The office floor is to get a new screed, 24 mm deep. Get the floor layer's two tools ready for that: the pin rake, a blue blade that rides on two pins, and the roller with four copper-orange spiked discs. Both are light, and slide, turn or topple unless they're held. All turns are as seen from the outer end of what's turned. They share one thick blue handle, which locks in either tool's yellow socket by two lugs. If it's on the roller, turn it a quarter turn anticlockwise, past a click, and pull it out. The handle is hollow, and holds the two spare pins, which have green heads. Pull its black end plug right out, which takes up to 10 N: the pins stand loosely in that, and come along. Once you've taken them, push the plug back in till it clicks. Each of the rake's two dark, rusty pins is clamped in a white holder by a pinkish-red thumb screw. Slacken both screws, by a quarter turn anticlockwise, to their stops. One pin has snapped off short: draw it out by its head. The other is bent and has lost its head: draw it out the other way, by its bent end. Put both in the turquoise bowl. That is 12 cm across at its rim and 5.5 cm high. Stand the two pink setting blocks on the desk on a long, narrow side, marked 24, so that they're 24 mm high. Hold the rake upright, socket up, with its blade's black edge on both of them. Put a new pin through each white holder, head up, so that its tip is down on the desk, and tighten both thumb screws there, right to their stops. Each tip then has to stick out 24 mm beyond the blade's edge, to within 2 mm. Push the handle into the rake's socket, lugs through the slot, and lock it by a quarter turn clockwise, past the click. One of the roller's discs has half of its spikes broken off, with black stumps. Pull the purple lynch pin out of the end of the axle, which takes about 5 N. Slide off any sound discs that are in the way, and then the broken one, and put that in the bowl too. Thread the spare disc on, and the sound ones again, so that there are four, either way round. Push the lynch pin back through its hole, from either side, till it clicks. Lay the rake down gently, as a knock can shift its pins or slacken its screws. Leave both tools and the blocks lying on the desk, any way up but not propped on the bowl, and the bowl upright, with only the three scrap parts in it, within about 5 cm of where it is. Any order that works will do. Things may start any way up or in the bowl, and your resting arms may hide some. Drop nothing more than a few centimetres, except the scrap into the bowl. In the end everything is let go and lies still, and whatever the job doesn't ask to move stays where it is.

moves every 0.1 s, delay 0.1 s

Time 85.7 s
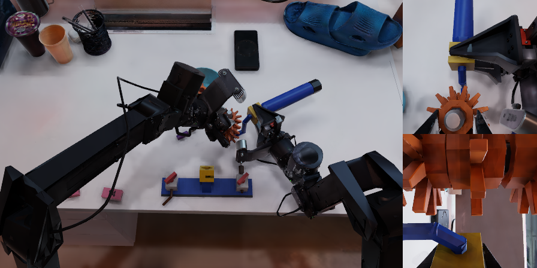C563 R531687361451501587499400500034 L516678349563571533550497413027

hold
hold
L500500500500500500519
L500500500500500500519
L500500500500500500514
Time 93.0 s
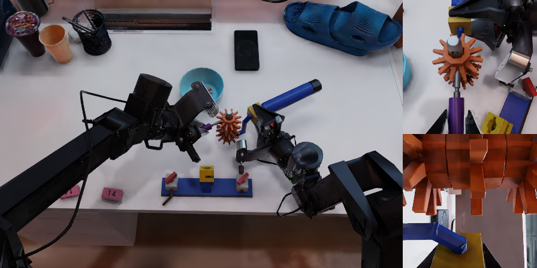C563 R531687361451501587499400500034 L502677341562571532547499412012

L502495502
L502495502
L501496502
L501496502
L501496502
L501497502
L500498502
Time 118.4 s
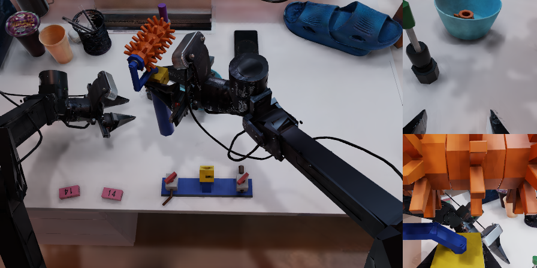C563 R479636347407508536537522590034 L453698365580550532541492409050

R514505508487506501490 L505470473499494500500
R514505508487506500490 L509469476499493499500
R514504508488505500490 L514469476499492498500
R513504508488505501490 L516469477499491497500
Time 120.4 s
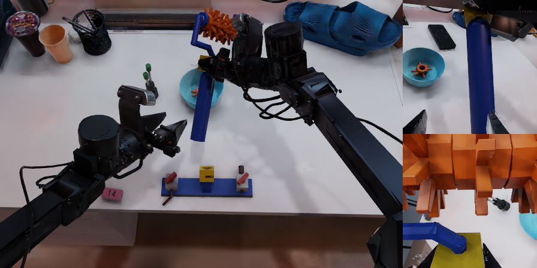C563 R503649365423541548560573534034 L488658338561535571579462452050

R503503501495501501490 L519486508502498493500
L515491510503500496500
R498498498 L513494510503502497500
R498498498 L512493508503502497500
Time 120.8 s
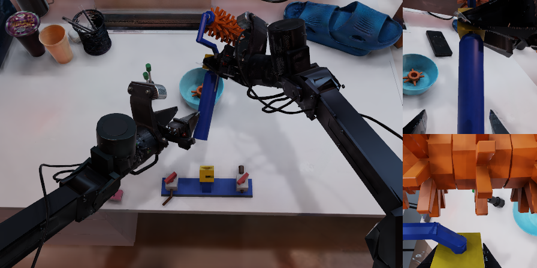C563 R505650366424544548561575528034 L494657342559532574579457456050

R498498498 L511491506503502497500
R498498498 L511491505503503498500
R499499498 L511492506503503498500
R499499499 L511493506503503498500
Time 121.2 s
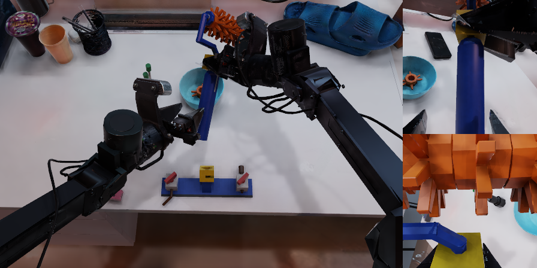C563 R505650366424543548560575528034 L496657344559532574579457456050

L510492503503503498500
L507491501503502498500
L506490500503502498500
L505491501503502498500
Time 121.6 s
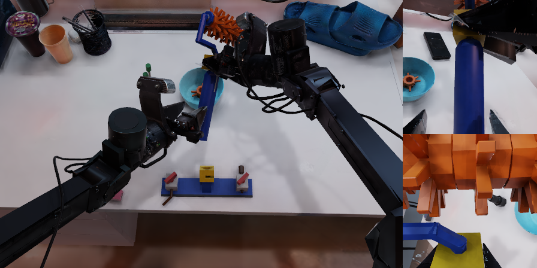C563 R504650365423543547560575528034 L497657345559532574579457456050

L506491500502503498500
L506491500502503498500
L505494500502503498500
L503497500
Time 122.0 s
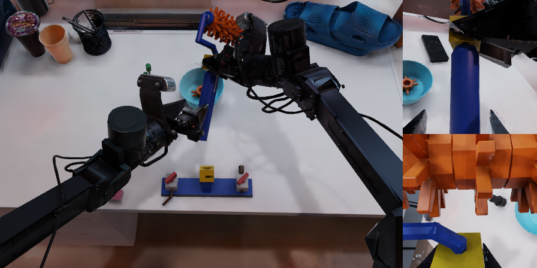C563 R504650365423543547560575529034 L498656345560530574578456455050

L502498500
L500500500
hold
hold
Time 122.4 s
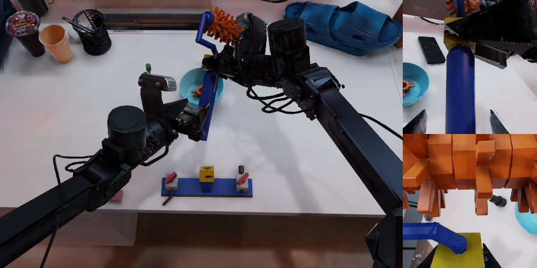C563 R504650365423543547560575529034 L499655345562529573577456453050

L506507503503498499500
L512514507505497497500
L513514511504497498500
L511507515502498498500
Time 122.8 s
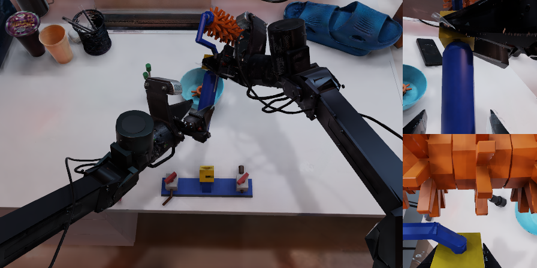C563 R504650365423543547560575529034 L502660347561526575577457453050

L508500514502498498500
L507499511
L504499507
L502499504
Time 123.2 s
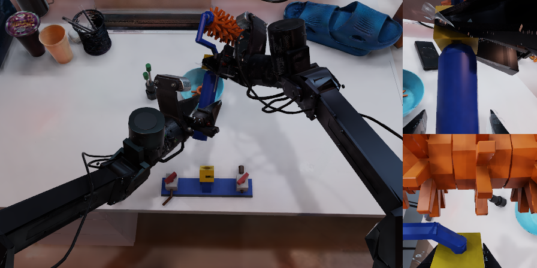C563 R504650365423543547560575529034 L505661351560524576577457453050

L501498502500499499470
L500499501500499499470
L500499501500499500481
L499500501500499500490
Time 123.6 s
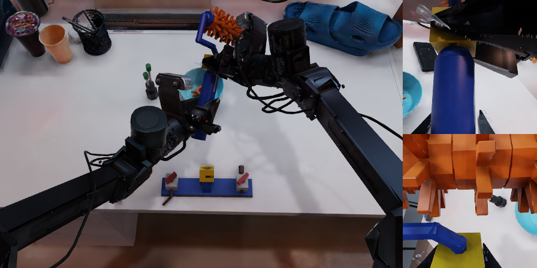C563 R504650365423543547560575529034 L506660351561523576576456452031

L499500501500499500490
L499500501500499500490
L497498499497501502490
L495496496494502503490
R499499499501496505490 L496497495493506497490
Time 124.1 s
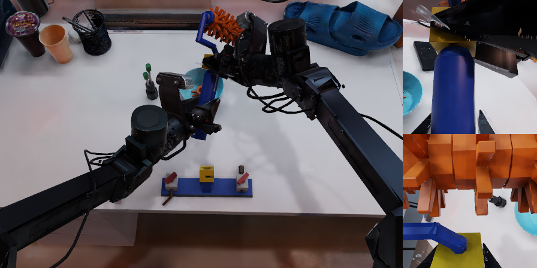C563 R504650365423543547559575529034 L505660351561527575577456453031

R499499499503493510490 L498498496495509490490
R499498499504491514490 L501498497496511486490
R499497499504491514490 L502497498497510484490
R499495499504491515490 L501496498497510484490
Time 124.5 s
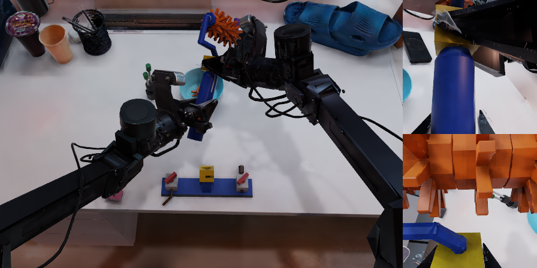C563 R504650365415532542547581535034 L505660350570523567567445449031

R499496499504490515490 L500497498496510484490
R499498499504490515490 L500498498495510484490
R499498499504490515490 L501499498496510484490
R500498499504491515490 L500498498496509484490
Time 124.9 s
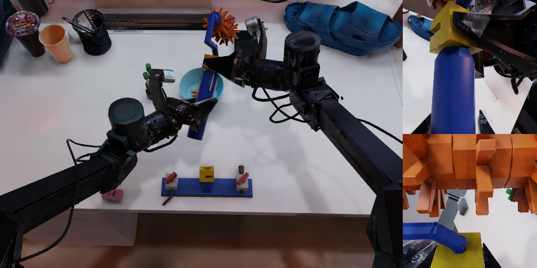C563 R503649365406510532524586545034 L505659350582510556545429446031

R500497499504491514490 L500498497496509484490
R500496498504491514490 L499497497496510484490
R501497499504491515490 L499497497496510484490
R501497498504491515490 L499498497495510484490
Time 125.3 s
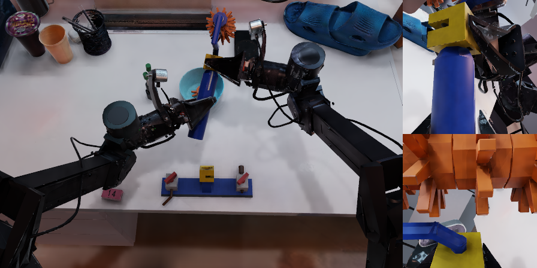C563 R503648365403494522506586550034 L506658350588497547527421445031

R501496498504492515490 L499498498495510484490
R500495499503495510490 L498496497498506489490
R500494499501498505490 L498496496499503495490
R500495500 L498498496501498501490
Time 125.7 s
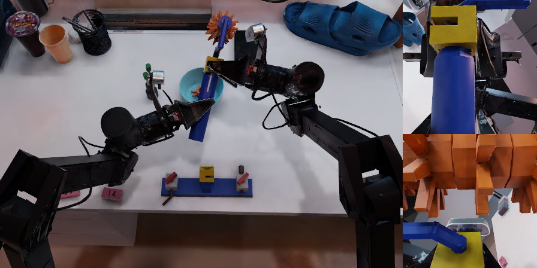C563 R503648364403479511488584553034 L506658348591485538508416447031

R500498503 L497502496501495506490
R501498504 L497504495500497504490
R502497506500503502490 L496505495
R502498506499503502490 L497505494499501499490
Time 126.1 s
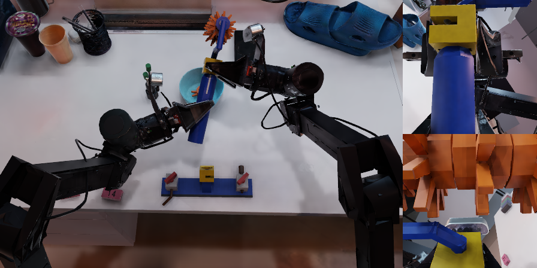C563 R502648362403479510487584553034 L505658347590488541513416447031

R502498506500503502490 L498503496
R502499504 L499502498
R501501502 L499502499
L498502500
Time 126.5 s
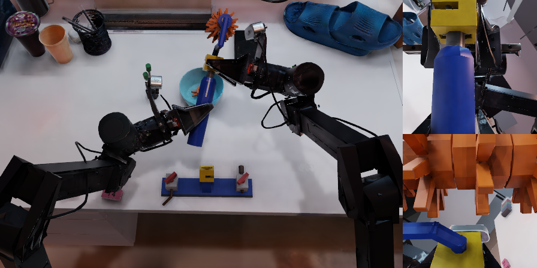C563 R503647364403477512487583554034 L505659346591487540511416447031

L499502499
L498501499
L499501500
hold
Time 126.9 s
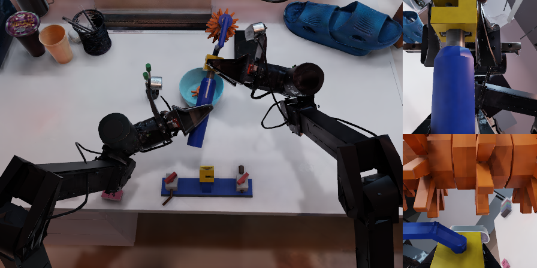C563 R503648364403477512487583554034 L505660346591487540511416447031

hold
L498503494
L496507489
L496508486500501501490
L496506485
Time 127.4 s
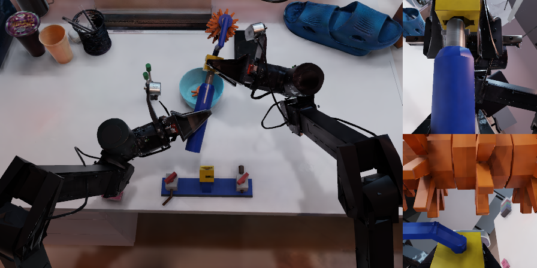C563 R503648364403477512487583554034 L504662343591488540512415449031

R505504503499501494490 L499499489502502500490
R510508506497502488490 L501496494503502500490
R514516504496503482490 L490503496504502505490
R515521499497503479490 L478512495504502510490
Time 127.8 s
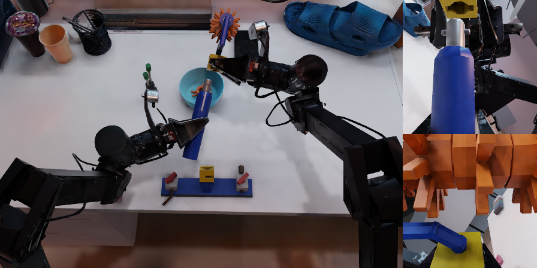C563 R506650366402486516496586552034 L502664341591490540513415449031

R512524494497501480490 L470517503504502514490
R510524492497500482490 L470517509504503516490
R509519493497499486490 L475514509504503515490
R509515493498499486490 L475513509504503515490
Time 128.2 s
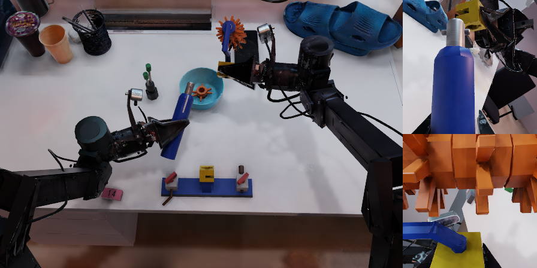C563 R511659366403513521521587545034 L489671345591505540528421446031

R510514492499499486490 L474514510504504516490
R509512491499499487490 L476512508503505514490
R509512491498499487490 L474513509503504515490
R509512491497499487490 L473514509504504515490
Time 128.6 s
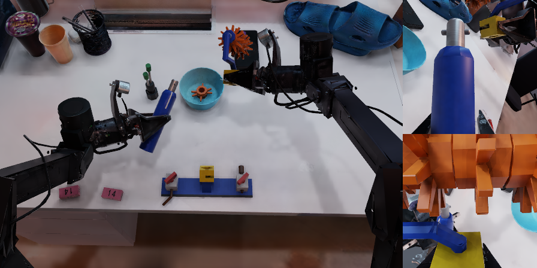C563 R515665366408531523538582542034 L478676350590521539541428444031

R508510491497499489490 L476512507504505514490
R509512490497499489490 L475514507503505514490
R509513491497499488490 L474515508502505514490
R508511491497499489490 L476514507502505513490
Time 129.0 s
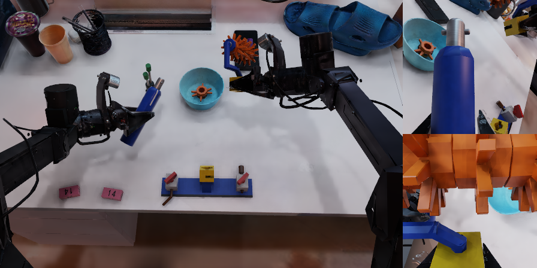C563 R520670365416548525554575539034 L468681355585535538552440439031

R508512492496499489490 L474515508502504514490
R508515491495499488490 L473515509502504515490
R507514492495499489490 L475514508502503513490
R506515491495499489490 L474514509502503513490
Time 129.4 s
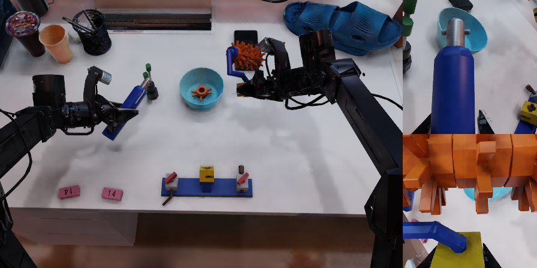C563 R525675364426563525568565535034 L456687360578549538561452437031

R506516491495499489490 L473514510502504514490
R506514491495500490490 L475512510502504513490
R506515491495500490490 L474512509502503513490
R506515492495500489490 L473512510502503514490
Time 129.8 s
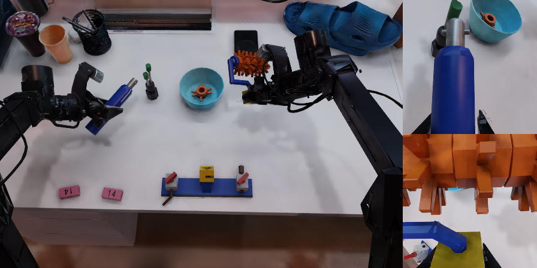C563 R528680363437574525577555532034 L447691365570560539567464435031

R505514492495500490490 L475511510502503513490
R506515491494500489490 L475512510502503513490
R507516491494501489490 L474513511501504513490
R506515492495501490490 L475512510501503512490
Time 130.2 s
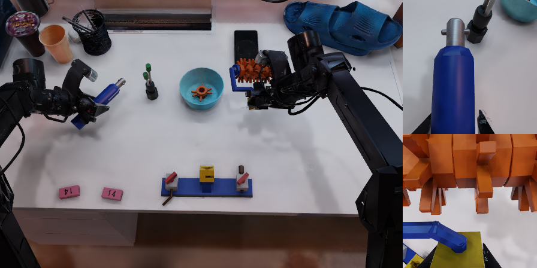C563 R533686362453585523587540528034 L434697371557572540571481432031

R506515491495501489490 L474512510501503513490
R507516492494501488490 L473512511502503513490
R506515492494501489490 L476512511502503512490
R509518491494502487490 L485518506501502508490
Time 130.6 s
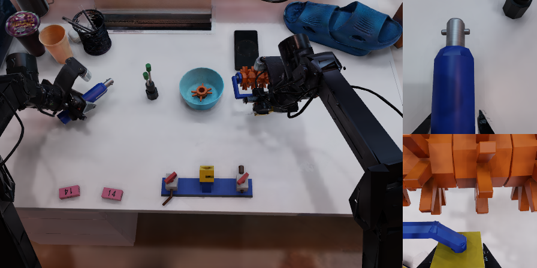C563 R536692362469593521594525524034 L423703376544580541572496431031

R511521490493502485490 L495525502500502504490
R512524490493503483490 L501520500
R512524490493503484490 L504513499
R509518490494503488490 L504503500
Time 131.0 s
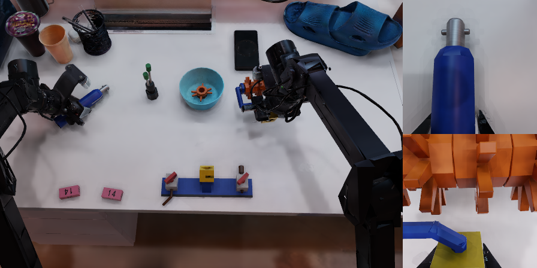C563 R541698361488598518597508521034 L420710376540582541572499431031

R504514492496502495490 L504500500
R500513493497501499490 L505500499
R498514494497501500490 L506500498
R498512494497501501490 L506500498
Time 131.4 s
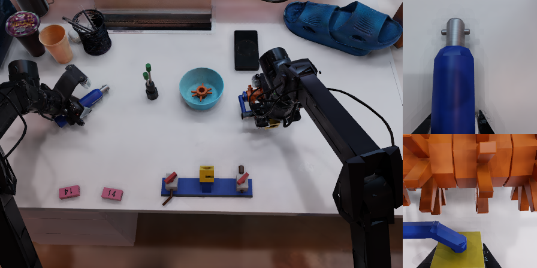C563 R543704360497599516598499520034 L419711377540582542572500431031

R497511494497501501490 L505500498
R497511494496500501490 L505500498
R497510494496500501490 L504500498
R497511493497500501490 L502500499
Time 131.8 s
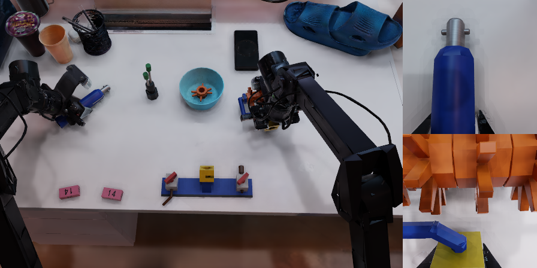C563 R543706360498599516598499519034 L420711376541581541572499430031

R497508494
R497505494497500501490
R497501494497500502490
R497501494497500502490
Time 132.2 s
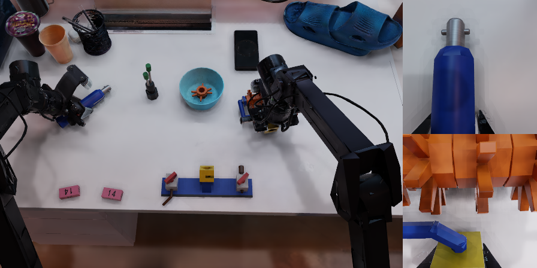C563 R543708360498599516598499519034 L421711376542581541571499430031

R498502493497500501490
R498502493497501501490
R498502494497500501490
R498502495
R499501497
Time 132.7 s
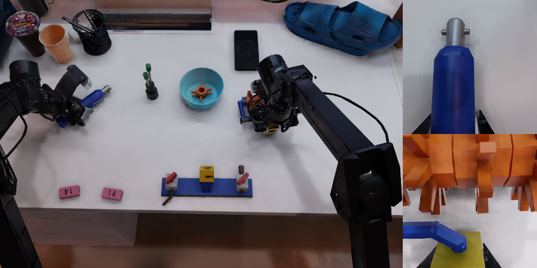C563 R543708359497599514598500519034 L421711376542581541571499430031

hold
hold
hold
L500500500500500500522
L500500500500500500522
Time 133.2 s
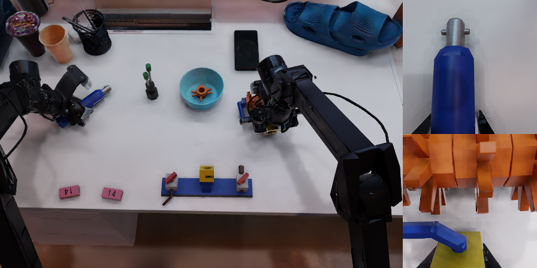C563 R543708358497599514598500519034 L421711376542581541571498430035

L500500500500500500515
hold
hold
hold
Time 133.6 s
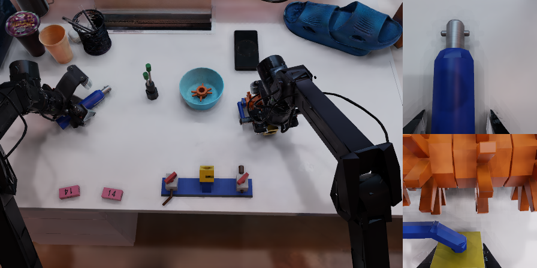C563 R543709358497599513598500519034 L421711376542581541571498430050

hold
L495486496
L492473491
L495475492
L503472490502497500500
L513473484502495500500
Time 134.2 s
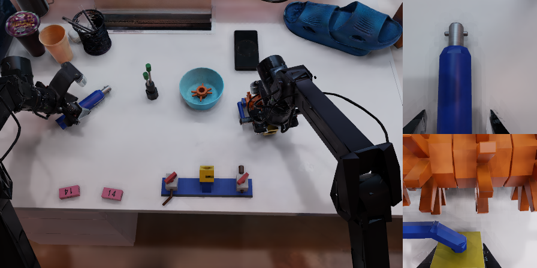C563 R543709358497599513598500519034 L419704373542581540572498431050

L514474484501495500500
L517474486503494500500
L519477482502492500500
L520476481501491500500
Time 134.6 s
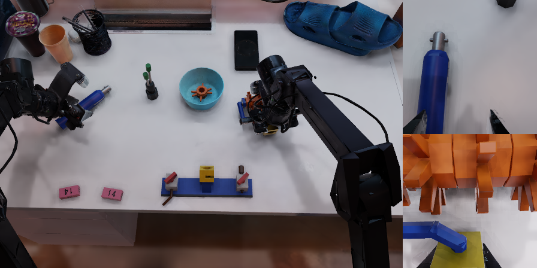C563 R543709358497599513598500519034 L425696366539581543576498435050

L522476482502491500500
L523479479502490500500
L523482479502490499500
L524484479502489499500
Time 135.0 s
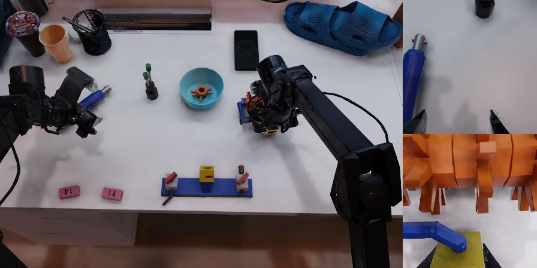C563 R543709358497599513598500519034 L435688356534581548583499444050

L524487478502488500500
L524489478502489500500
R500500500500500500521 L524492478503489499500
R500500500500500500521 L524495478503488499500
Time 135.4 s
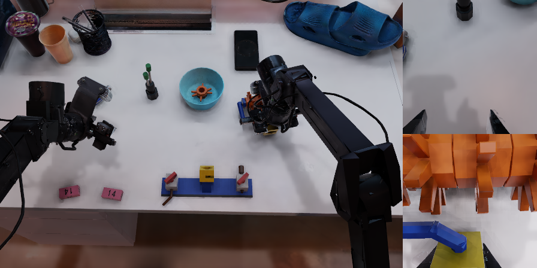C563 R543709358497599513598500519038 L445685347528580552589499454050

R500500500500500500515 L524496478502488499500
R500490498 L524497478502488499500
R501479497 L524498477502487499500
R501472495 L523500478502487499500
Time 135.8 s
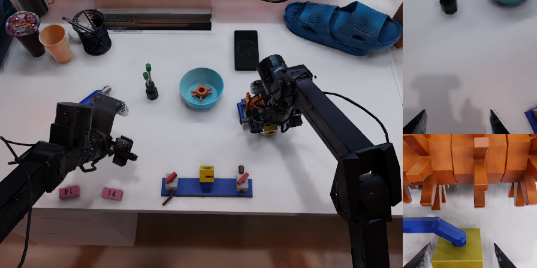C563 R543707358497599513598500519053 L456685336522580556593500464050

R504473487 L523502478503487499500
R507477478 L523504478503487499500
R509481473 L523505478503488499500
R510484470 L522507479503488499500
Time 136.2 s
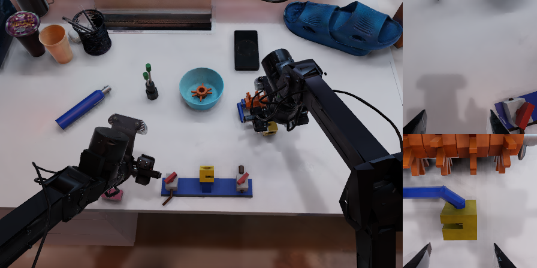C563 R544698353497599514598500519053 L464687328516580558597500474050

R510486468 L521510479503487499500
R510487468 L521512480503487499500
R510487469 L520514481503487499500
R510488471 L517514483502489499500
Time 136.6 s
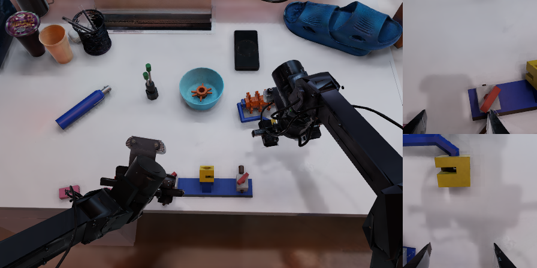C563 R549692340497599513598500519053 L475692317508579561599501487050

R509490475 L513512486502490499500
R507492480 L510509489503491499500
R504496487 L505506493502493500500
R502498494 L501507500502495500500
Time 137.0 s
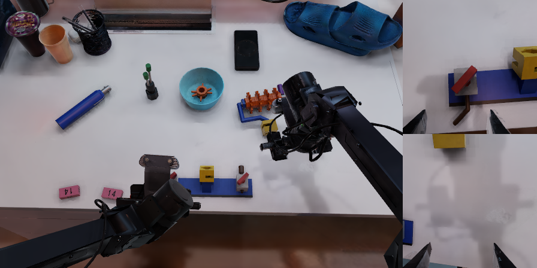C563 R551689332497599514598500519053 L480696313504578562600500494050

R501500498 L499508505502496501500
L501507506503497500500
L500506506503498500500
L500505506502498500500
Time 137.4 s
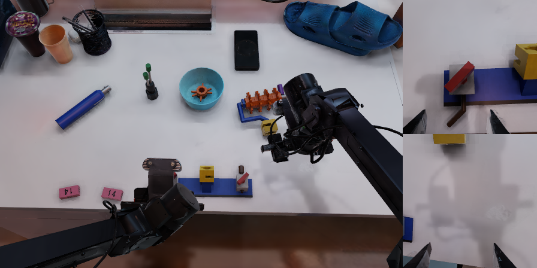C563 R551689332497599514598500519053 L481699313502578562600500497050

L500505506502498501500
L500506505502498501500
L500504505502498500500
L499501505503498500500
